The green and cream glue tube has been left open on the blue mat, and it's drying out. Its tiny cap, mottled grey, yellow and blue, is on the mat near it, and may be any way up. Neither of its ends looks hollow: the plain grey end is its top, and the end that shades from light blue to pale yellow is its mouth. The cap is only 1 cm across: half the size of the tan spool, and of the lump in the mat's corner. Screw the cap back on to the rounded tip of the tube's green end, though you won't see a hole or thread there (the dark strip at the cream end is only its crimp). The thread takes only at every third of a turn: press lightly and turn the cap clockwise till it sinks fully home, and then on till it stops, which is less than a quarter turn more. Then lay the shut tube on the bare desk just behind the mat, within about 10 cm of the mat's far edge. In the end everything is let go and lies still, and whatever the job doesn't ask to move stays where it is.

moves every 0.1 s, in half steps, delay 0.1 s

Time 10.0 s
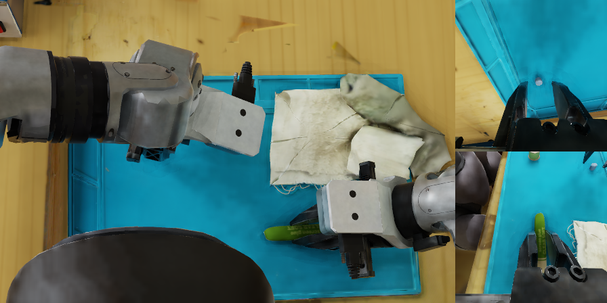C574 R533712288427569494492500600014e572662249 L499711310500600499477499403030e465648297

L498514498
L498514498
L498512498
L498514498
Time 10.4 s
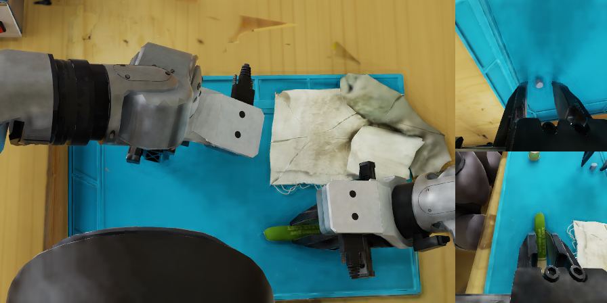C574 R533712288427569494492500600014e572662249 L499712310500600499477499403030e465649297

L500500500
hold
L500500498
hold
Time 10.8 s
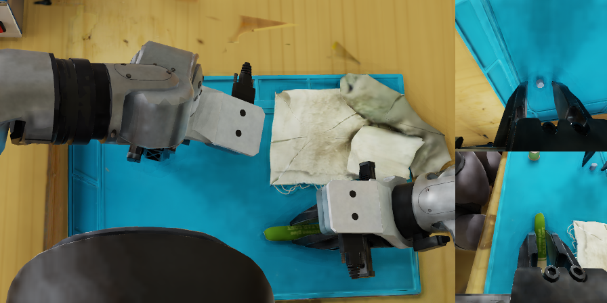C574 R533712288427569494492500600014e572662249 L499712310500600499477499403030e465649297

hold
L500498498
L500496498
L500496498
L500498496
hold
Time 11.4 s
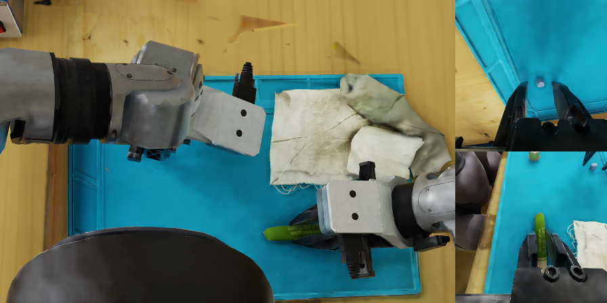C574 R533712288427569494492500600014e572662249 L499712310499600500477499403030e465649297

hold
hold
L500500496498498498470
L500500498498498500470
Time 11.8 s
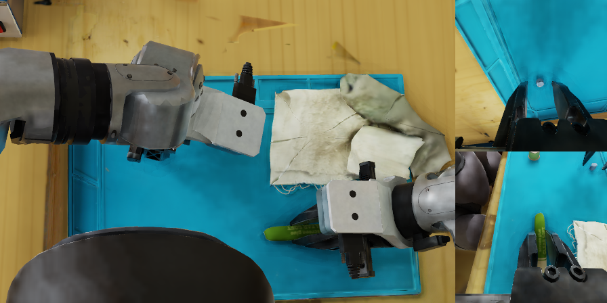C574 R533712288427569494492500600014e572662249 L499712310499600500477499403017e465649297

L500500498498498500483
L500502498498500500490
L498502500500500500490
L498502500500500500490
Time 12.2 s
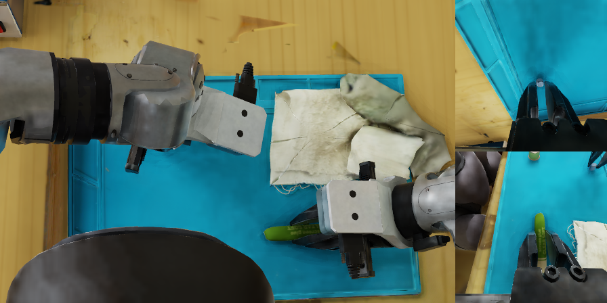C574 R533712288427569494492500600014e572662249 L499711310500600499477499403010e464648297

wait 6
R498484502502500500490 L500476500494488490490
R496466506502498502490 L500452502490476480490
R492450510506498504490 L504438500488468472490
R486438516508498510490 L512438498488468470490
R486442516508498510490 L510452498486468470490
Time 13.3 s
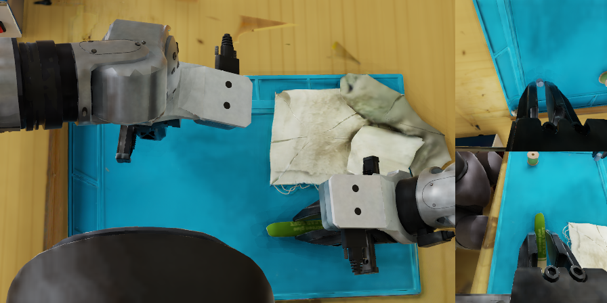C574 R533707289428569494492499600014e574660249 L498704311512599494494494400010e458648297

R484444518508498510490 L508462502486468470490
R482454522512496512490 L506470502488468470490
R480460526516496512490 L506470504490468468490
R476470534518494514490 L504470504490468468490
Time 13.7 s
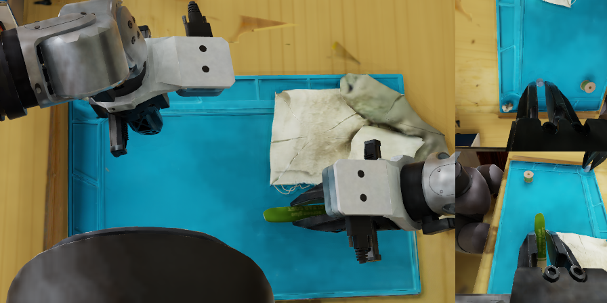C574 R531701291425566496491496600014e574658249 L497700310528596490511486402010e453649295

R474476536518494516490 L504468506490468468490
R472482536516494518490 L506466506490468470490
R472486532514494516490 L504466508490468470490
R472486532516494516490 L502466508490468470490
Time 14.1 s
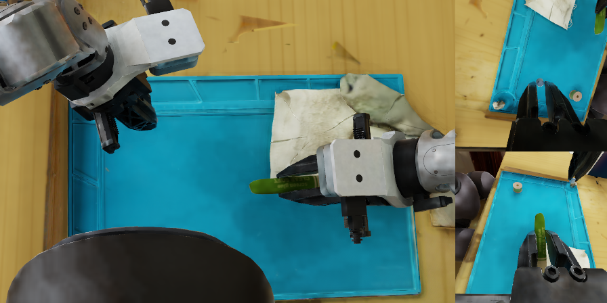C574 R527698297420560499490487599014e573661253 L497697311545589490528475407010e447654291

R474486532516494514490 L500466508490466470490
R476488532518494514490 L502466506490468468490e472514478
R476488532518494514490 L502464506490468468490e472512476
R474488532518494514490 L504464504490468468490
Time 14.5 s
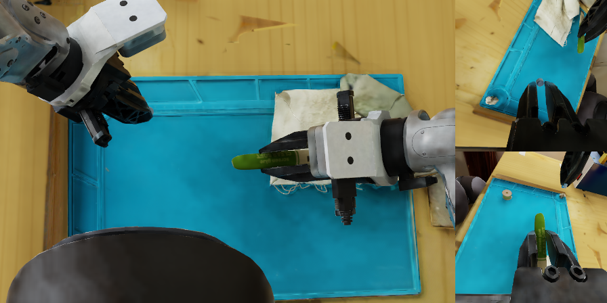C574 R522696303415552502489478597013e569665258 L496693312562579497544462418010e442659286

R474488532518492512490 L506466504488468468490
R474488532518492512490e484506534 L500466506490468470490
R476488532516492514490 L500464506490468468490e476514470
R474486532516494516490 L500466506490468468490e472510468
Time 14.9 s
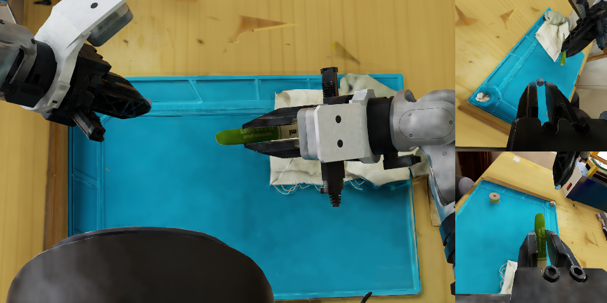C574 R519696308412547503488470595014e566667262 L496690312573569504551450430010e440663282

R472482534516494518490 L504466506490468466490
R472482532518494516490 L514474506490468466490
R474482532518494516490 L514478508490466468490
R476484530518494514490 L518484510492470470490
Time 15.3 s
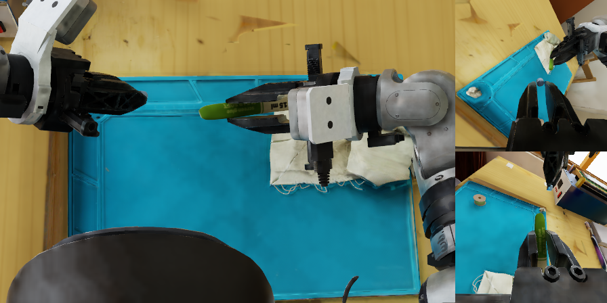C574 R515694314408539505489462592014e562669268 L495688313581557515555436446010e437666275

R480486528516494512490 L518488508494474474490
R482488522514496508490 L516490508496480478490
R488488514510496506490 L512488504498488486490
R490488512510496506490 L512490504500490488490e518522486
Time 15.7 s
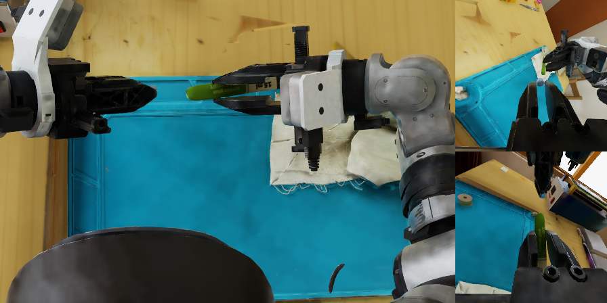C574 R512694318406533505490456589013e557669274 L498688315584546527554426459010e438672270

R488484516512496506490 L512492500498490488490e522526484
R484482518512496508490 L512496500498488486490
R486482518512496508490 L506500502498486490490
R486484516512496508490 L508498502498488490490
